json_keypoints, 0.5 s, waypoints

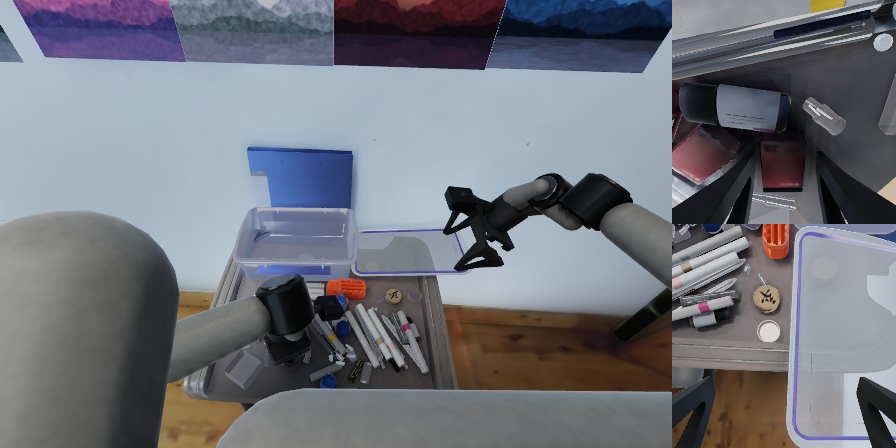R 486 -173 143, 0 55 -83, 100 0 0, 89. L 334 147 15, -2 0 -100, -90 -45 1, 39. Base. Camera 63 60 629, 71 0 -71, 1 -100 1
{"right": {"points": [486.2, -239.6, 243.0, 431.3, -173.2, 143.3, 540.3, -173.2, 142.9]}, "left": {"points": [336.3, 146.4, 135.4, 307.6, 133.8, 15.9, 360.7, 160.2, 15.0]}, "base": [0.0, 0.0, 0.000]}

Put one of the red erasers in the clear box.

{"right": {"points": [486.1, -239.6, 243.2, 431.3, -173.0, 143.5, 540.3, -173.2, 143.1]}, "left": {"points": [338.5, 147.0, 135.4, 328.0, 142.5, 15.5, 345.9, 151.4, 15.3]}, "base": [-0.2, -0.2, 0.000]}
